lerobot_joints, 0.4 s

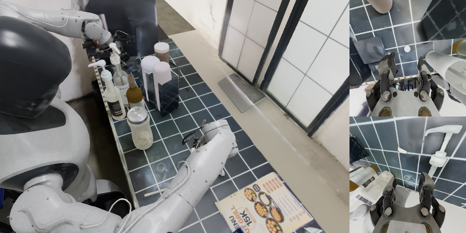R joints 22 -50 -4 -69 27 32 88, 500 -185 123, -2 38 -92, -2 -92 -38, 61. L joints 71 44 -66 -109 -38 -12 -43, 384 453 157, 43 -8 -90, -17 -99 1, 54. Camera 261 -528 852, 25 59 -77, 92 -39 -1
{"right_j1.pos": 21.9, "right_j2.pos": -50.0, "right_j3.pos": -4.1, "right_j4.pos": -69.3, "right_j5.pos": 27.4, "right_j6.pos": 32.2, "right_j7.pos": 87.6, "right_grip.pos": 51, "left_j1.pos": 71.2, "left_j2.pos": 44.1, "left_j3.pos": -66.0, "left_j4.pos": -109.3, "left_j5.pos": -37.6, "left_j6.pos": -12.4, "left_j7.pos": -42.7, "left_grip.pos": 45}

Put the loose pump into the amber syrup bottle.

{"right_j1.pos": 31.3, "right_j2.pos": -58.3, "right_j3.pos": -27.5, "right_j4.pos": -57.5, "right_j5.pos": 37.5, "right_j6.pos": 25.0, "right_j7.pos": 87.7, "right_grip.pos": 52, "left_j1.pos": 71.2, "left_j2.pos": 44.1, "left_j3.pos": -66.0, "left_j4.pos": -109.3, "left_j5.pos": -37.6, "left_j6.pos": -12.4, "left_j7.pos": -42.7, "left_grip.pos": 46}
